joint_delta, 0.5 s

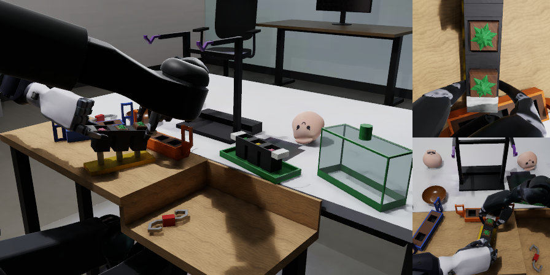R joints -64 -26 64 24 -6 -26 36, 437 -7 68, -28 16 -95, 26 96 8, 35, tips -3 92 169, -5 145 185, -15 93 120, -33 96 122, -55 97 119. L joints -49 46 -77 -36 100 -11 -17, 334 19 98, 83 -19 -52, -28 -96 -10, 59, tips -2 98 161, -2 180 165, 8 104 106, 27 105 107, 46 109 110. Camera -155 -801 418, 67 66 -34, 70 -72 -1

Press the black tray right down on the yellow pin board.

R491494529500511500477465t500500500i500500500 L491502465523527535514487t500504499i501493502
